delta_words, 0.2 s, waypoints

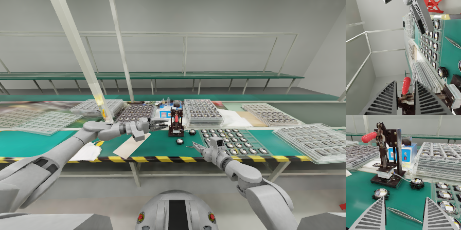R 174 491 494, -24 37 90, 96 -2 26, 74. L -42 386 558, 93 8 35, -11 99 7, 33. Base. Camera 597, 0 50 86, 100 0 0

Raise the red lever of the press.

R right 1 down 1 away 1 tipaway 0 L down 1 tipaway 0 open 1 B515512500
